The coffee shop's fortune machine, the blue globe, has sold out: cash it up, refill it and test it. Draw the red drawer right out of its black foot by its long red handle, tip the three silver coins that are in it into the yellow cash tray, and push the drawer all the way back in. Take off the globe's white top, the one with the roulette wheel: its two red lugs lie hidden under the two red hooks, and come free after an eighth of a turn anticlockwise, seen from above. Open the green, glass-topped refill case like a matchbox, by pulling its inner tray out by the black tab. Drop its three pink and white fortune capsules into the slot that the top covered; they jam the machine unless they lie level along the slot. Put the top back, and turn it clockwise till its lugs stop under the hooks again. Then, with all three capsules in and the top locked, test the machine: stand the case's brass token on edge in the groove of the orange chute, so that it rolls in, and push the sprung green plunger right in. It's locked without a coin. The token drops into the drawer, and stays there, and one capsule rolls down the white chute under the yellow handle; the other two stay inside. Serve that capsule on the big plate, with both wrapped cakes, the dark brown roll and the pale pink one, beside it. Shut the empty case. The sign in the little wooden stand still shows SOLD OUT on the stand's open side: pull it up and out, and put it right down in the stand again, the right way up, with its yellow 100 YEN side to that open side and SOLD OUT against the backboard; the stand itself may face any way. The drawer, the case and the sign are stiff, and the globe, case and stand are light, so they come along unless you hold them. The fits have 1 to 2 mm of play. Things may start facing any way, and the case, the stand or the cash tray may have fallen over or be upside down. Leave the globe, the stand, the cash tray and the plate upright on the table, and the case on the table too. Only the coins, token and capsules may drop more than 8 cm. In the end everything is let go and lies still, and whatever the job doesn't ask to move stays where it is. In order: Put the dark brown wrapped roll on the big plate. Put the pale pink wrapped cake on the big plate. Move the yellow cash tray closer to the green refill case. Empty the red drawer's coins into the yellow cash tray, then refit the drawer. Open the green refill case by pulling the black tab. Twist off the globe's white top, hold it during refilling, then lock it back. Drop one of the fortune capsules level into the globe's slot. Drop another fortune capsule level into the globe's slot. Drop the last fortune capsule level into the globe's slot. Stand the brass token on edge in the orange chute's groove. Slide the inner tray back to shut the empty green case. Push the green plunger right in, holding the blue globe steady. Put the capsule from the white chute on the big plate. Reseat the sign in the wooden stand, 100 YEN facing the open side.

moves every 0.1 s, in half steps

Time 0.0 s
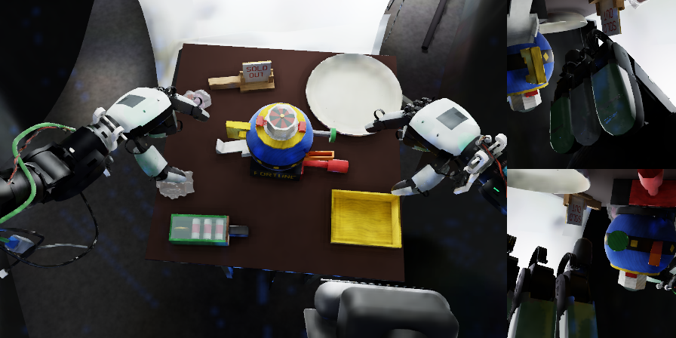C569 R558670319413544478535523409094 L470668324586544476530495595097

R492472499504498499500 L471500503503500510500
R483444498507496497500 L440502502505500519500
R484442500509498498500 L438498506505498519500
R491436502512500498500 L431496510506498521500
R487432500512500498500 L425498506506498523500
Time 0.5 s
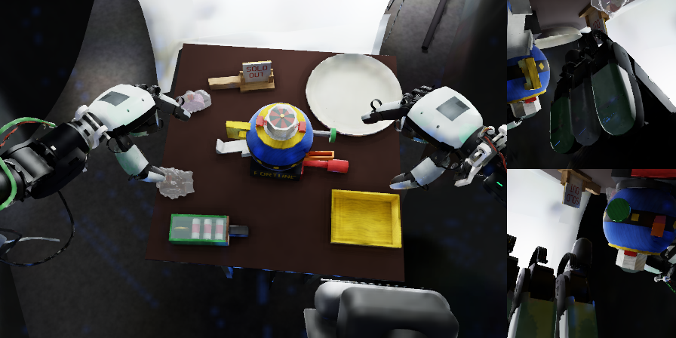C569 R554659319414546478537527411094 L459669324580555477531495595097

R482422499514498499500 L415498506507498525500
R492446499512500498500 L440498505507498518500
R486452498512500498500 L441498506505498519500
R475448497510498497500 L433498505505500522500
R459434497514494499500 L420498506507500525500
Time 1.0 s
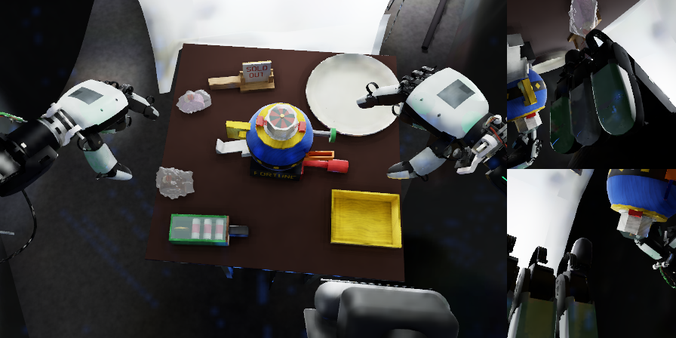C569 R548646319415549481539534415094 L444669326569569480532496595097

R473454499513496500500 L438496506507498518500
R463468499510494497500 L444496504505498516500
R446476497508492494500 L440498505505500519500
R429470495511488494500 L431500504505500522500
R418480494509484495495 L437496505505498519500
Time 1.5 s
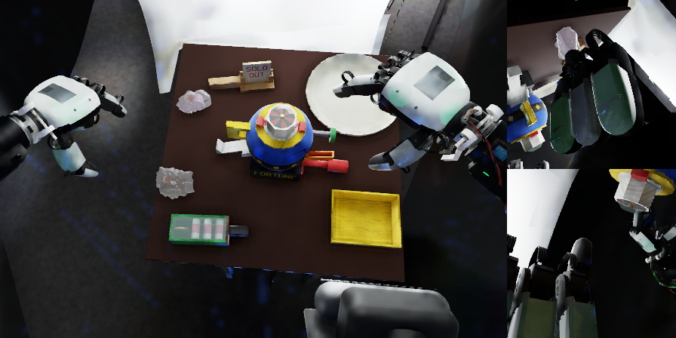C569 R538638319418554480545540420094 L429669327558580484532496595097

R415490494507484492495 L448496503504498515500
R413496493505484491500 L457498501504500515500
R437498495505488493500 L472500500502500512500
R435498493502488493500 L487498500
R428500494501488492500 L494498499
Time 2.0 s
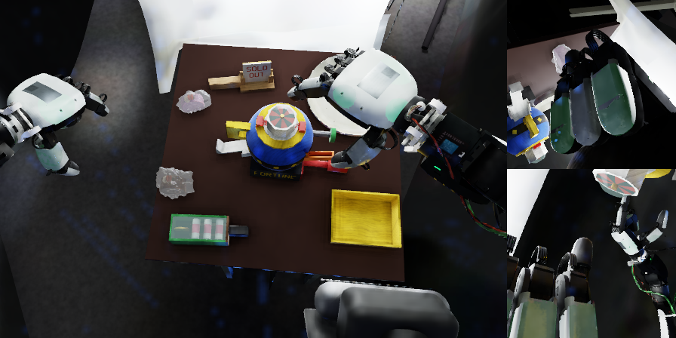C569 R523637319424560475555538426092 L423669328551585485532497595097

R417498495502484490500
R434498491502486496500
R437498495503490495500
R428500494496492495500
R416500491495490494500
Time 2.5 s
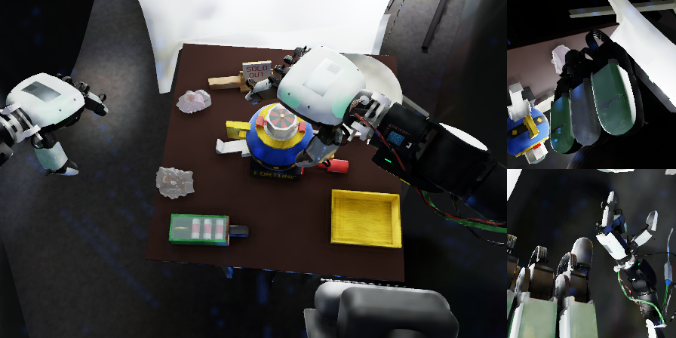C569 R507637318430564470562535430092 L422669328551585486532497595097

R434498491499490496500
R434498491499490496495
R431502497498492494495
R418500497497492493500
R437498492499492496500
